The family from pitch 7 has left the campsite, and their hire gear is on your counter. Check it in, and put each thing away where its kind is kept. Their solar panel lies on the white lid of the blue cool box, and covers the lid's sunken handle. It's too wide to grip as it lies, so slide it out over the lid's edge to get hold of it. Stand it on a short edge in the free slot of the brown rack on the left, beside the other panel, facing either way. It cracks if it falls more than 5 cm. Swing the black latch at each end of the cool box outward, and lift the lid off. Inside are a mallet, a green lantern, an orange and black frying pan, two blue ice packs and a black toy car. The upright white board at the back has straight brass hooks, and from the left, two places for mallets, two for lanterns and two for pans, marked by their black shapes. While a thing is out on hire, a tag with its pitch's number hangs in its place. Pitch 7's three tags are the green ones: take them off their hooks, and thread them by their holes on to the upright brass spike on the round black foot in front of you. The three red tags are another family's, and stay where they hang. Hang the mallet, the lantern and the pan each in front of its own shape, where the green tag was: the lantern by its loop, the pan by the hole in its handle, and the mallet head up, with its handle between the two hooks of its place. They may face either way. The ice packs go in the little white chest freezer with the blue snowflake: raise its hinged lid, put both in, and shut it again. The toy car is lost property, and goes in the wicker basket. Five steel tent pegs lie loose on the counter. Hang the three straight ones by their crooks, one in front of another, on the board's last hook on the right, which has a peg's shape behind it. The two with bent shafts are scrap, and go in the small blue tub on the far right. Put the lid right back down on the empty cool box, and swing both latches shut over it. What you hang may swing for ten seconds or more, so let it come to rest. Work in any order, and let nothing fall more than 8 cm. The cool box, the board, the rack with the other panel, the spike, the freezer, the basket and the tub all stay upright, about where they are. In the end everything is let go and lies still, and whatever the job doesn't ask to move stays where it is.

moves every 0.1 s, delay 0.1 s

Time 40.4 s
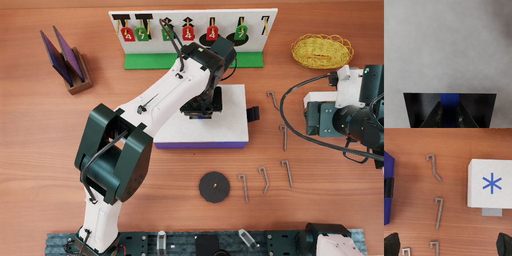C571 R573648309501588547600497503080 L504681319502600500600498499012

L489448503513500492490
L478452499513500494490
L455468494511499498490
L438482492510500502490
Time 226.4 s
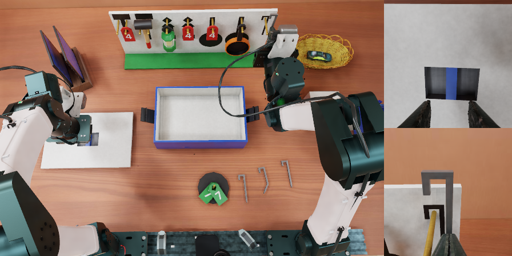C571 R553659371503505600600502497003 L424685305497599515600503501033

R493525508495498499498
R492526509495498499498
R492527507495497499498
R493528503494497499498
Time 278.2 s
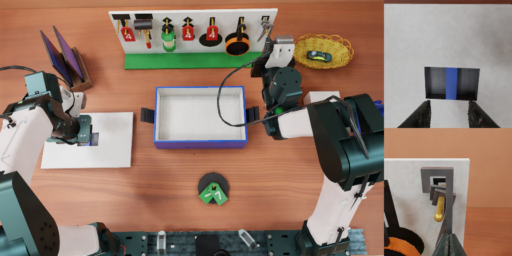C571 R551664367500508600600501500003 L424685305497599515600503501033

R500512507498500500498
R500511507
R499511504
R500510501
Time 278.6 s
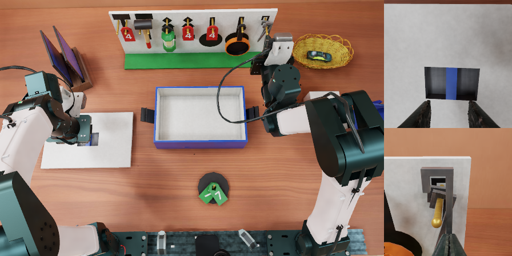C571 R551664369500508600600501499003 L424685305497599515600503501033

R500510500
R500510500
R500510500
R500509500
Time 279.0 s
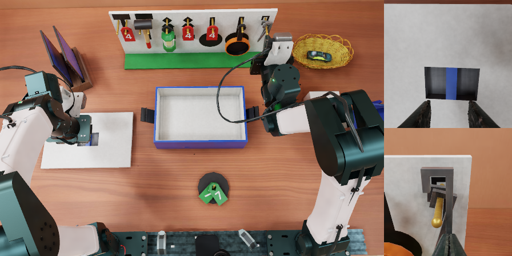C571 R551665369500508600600501499003 L424685305497599515600503501033

R500506500
R500503500
hold
hold
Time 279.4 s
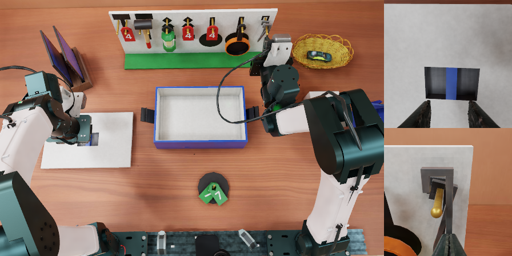C571 R551667369500510600600501500003 L424685305497599515600503501033

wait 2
R500503500
R500506499499500499498
R500507499
R499507499
R498508499499500500498
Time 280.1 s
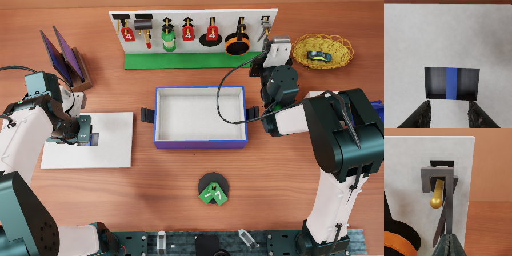C571 R551669369500511599600500500003 L424685305497599515600503501033

R498506498
R498502499
R498502499
R498502499
R498502498
R498502498
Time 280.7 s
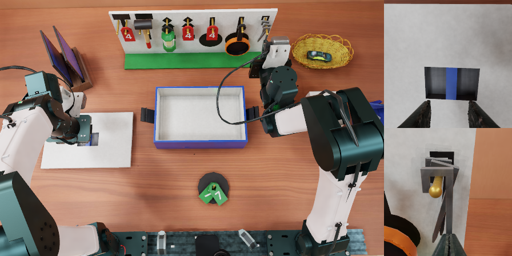C571 R551670369500512599600500500003 L424685305497599515600503501033

R499502499
R500502499
R500502499
R500502499
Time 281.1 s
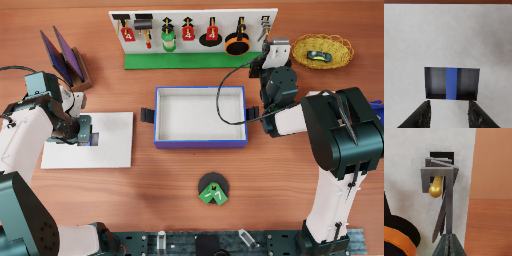C571 R551670369500511599600500500003 L424685305497599515600503501033

R500502499
R500502499
R500502499
R500502499
R500502499
R500502499
R500502499499500499528
R500502499499500499528
R500501499499500499517
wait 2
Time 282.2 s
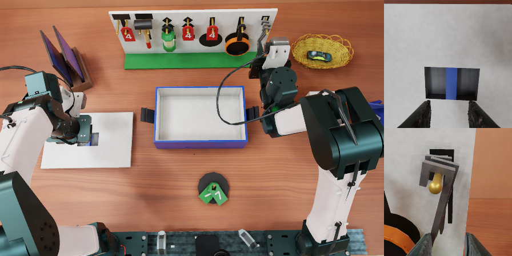C571 R551671369500512599600500500030 L424685305497599515600503501033

hold
R500498500
R500497500
R500497500
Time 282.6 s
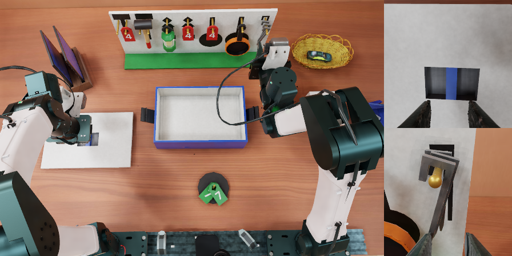C571 R551671369500513599600500500030 L424685305497599515600503501033

R500497500
R500497500
R500497500
R500497500
R500497500
R500497500
R500497500
R500497500
R500497500
R500497500
R500497500
R500497500
R500497500
R500497501
R500497500
R500497500
R500497500
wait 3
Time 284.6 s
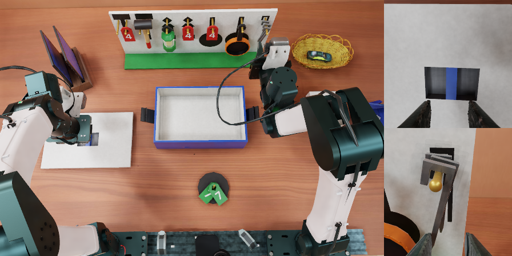C571 R551671369500512599600500500030 L424685305497599515600503501033

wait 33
R500500493
R500501486
R500499479
R499496476
R499493468501498500500
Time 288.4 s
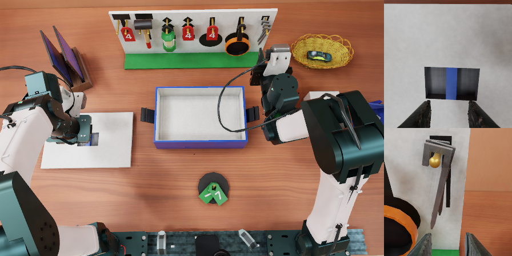C571 R552672363501514599600499500030 L424685305497599515600503501033

R499491463499497499500
R499490465495490495500
R499489471492484492500
R496490476489476489493
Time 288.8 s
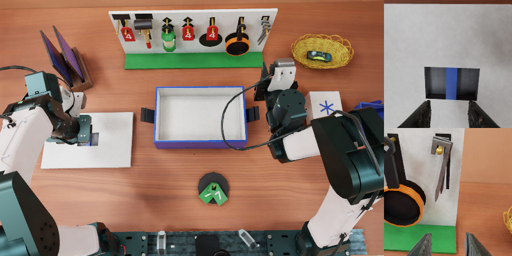C571 R553670351497520598600496504030 L424685305497599515600503501033

R496490479488472488493
R492488479488467487492
R488487479488465487500
R487481483490463488494
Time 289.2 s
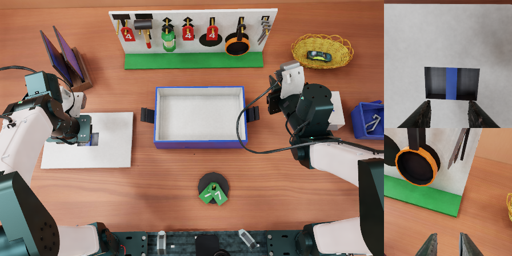C571 R555672341480544587595487528020 L424685305497599515600503501033

R487474487493463488500
R489473488495463488495
R491474488495463488500
R493475488495463489495
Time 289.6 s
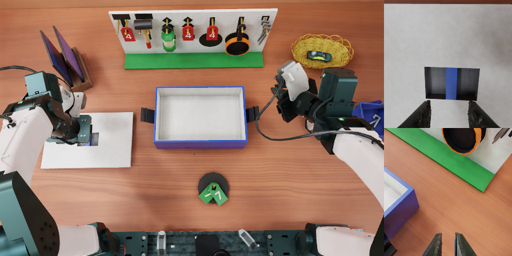C571 R554670332461567564579488560013 L424685305497599515600503501033

R495476490496463489500
R496482492495464489500
R497490492493464489500
R497497494494467490500
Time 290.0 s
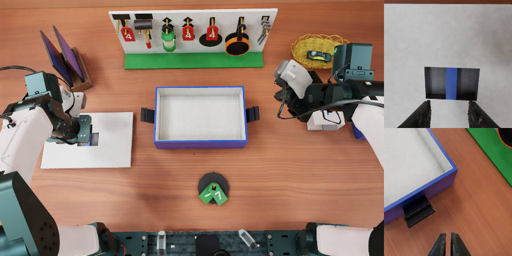C571 R553664323453581535552493585008 L424685305497599515600503501033

R498501497495470491500
R496515500497478493492
R490526502498483494492
R488531503498490497500
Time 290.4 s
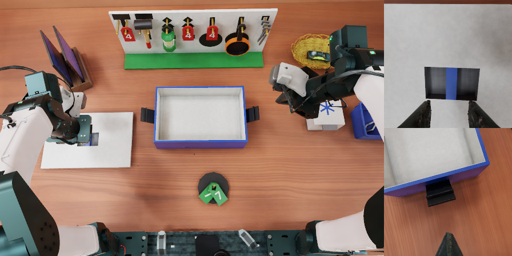C571 R553664320455588516526496596000 L424685305497599515600503501033

R489532502498495499500
R493526501497498501500
R495519499495499501500
R496513501496499502500
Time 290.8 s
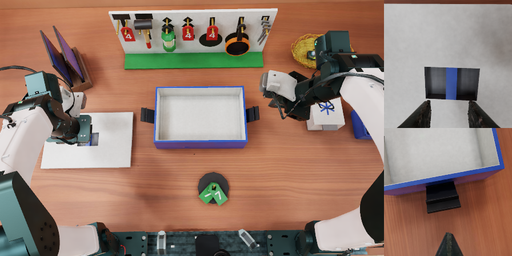C571 R551669320457589514520494598000 L424685305497599515600503501033

R496512501497499502500
R496512501497499502500
R496512501496499502500
R496510500497499502500
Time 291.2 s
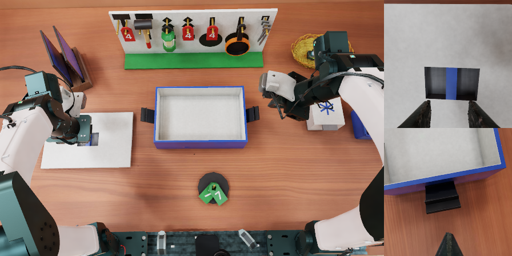C571 R551671320457589513520496598000 L424685305497599515600503501033

R497504501
R497499501
R497499500
R498499500
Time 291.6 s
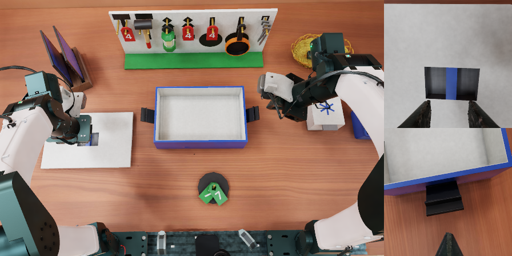C571 R550673320456589511520498598000 L424685305497599515600503501033

hold
hold
hold
hold
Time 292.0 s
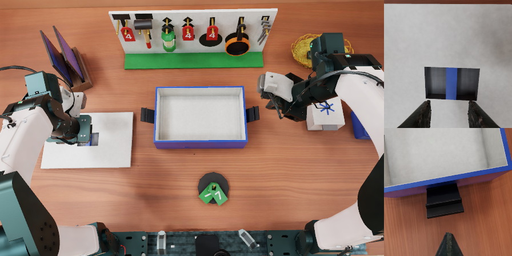C571 R550672320455589511519498598000 L424685305497599515600503501033

hold
L500508500497500500500
L500517500494500499500
L500523500492500498500
L500521501493500498500
L499515505496500499500
L498510507498500499500
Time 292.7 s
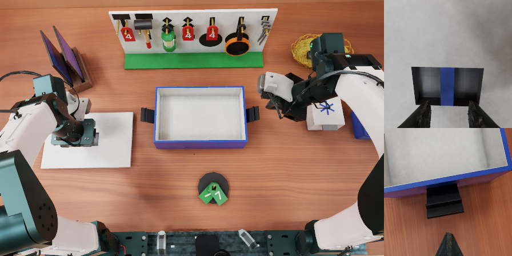C571 R550672320455589511519498598000 L424692303500600505600500501033

L498506508
L498505507499500500500
L498506508
L498508507498500500500
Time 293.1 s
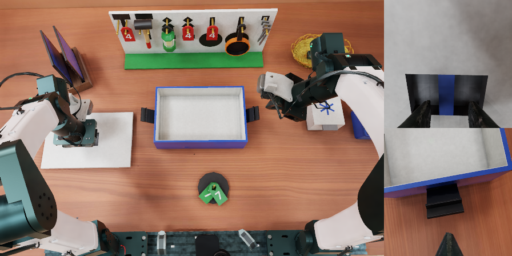C571 R550672320455589511519498598000 L424695303501600503600499501033

L498508506
L498506506498500500500
L498503506
L498501507
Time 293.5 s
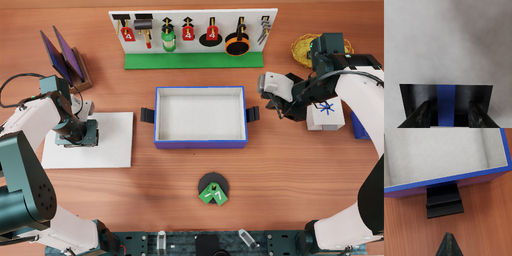C571 R550672320455589511519498598000 L424697303502600500600498501033

L499500505
L499500505
L499501503
L499501502
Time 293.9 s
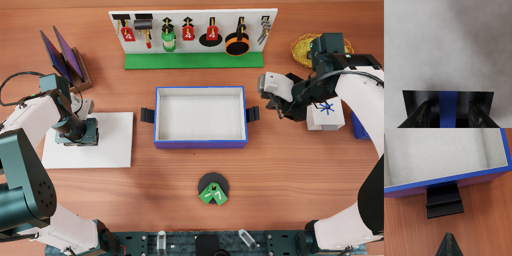C571 R550672320455589511519498598000 L424697304502600500600498501033

hold
hold
L500500500500500500468
L500500500500500500468
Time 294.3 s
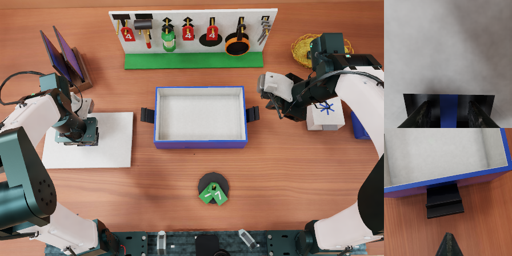C571 R550673320455589511519498598000 L424697305502600500600498501022

L500500500500500500490
L500500500500500500490
L500500500500500500490
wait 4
L501491500
L501481500
L501461502
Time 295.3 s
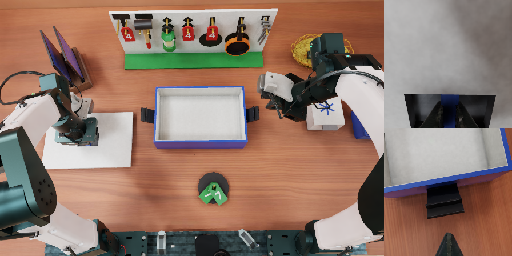C571 R550673320455589511519498598000 L424697304502600498600498501012

L499442507504501501490
L500430512508500502490
L501426515511500503490
L517443515510500502490
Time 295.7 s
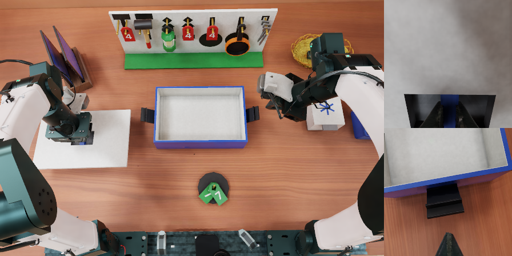C571 R550673320455589511519498598000 L424683303504600494600497501012

L532461514509500502490
L553477514507499501490
L566482513507498501490
L573483515507496500490
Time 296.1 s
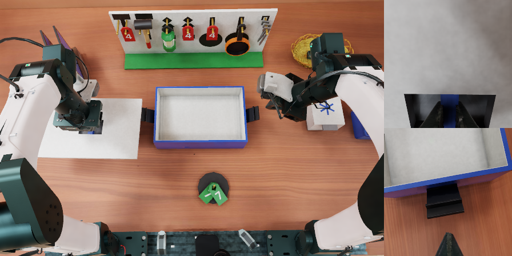C571 R550673320455589511519498598000 L437674307501600497600499496012

L575483517508494500490
L575485518508492500490
L576491516505491500490
L575494514504491500490
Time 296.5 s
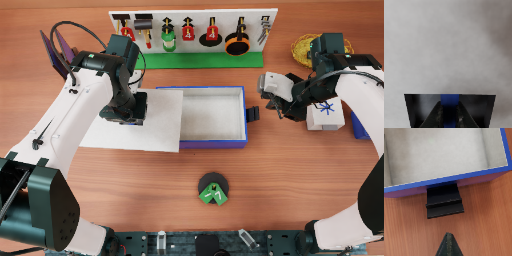C571 R550673320455589511519498598000 L464671312501600503600499493012

L574493515504491500490
L570491515505492500490
L567490516505492500490
L552494513505493500490
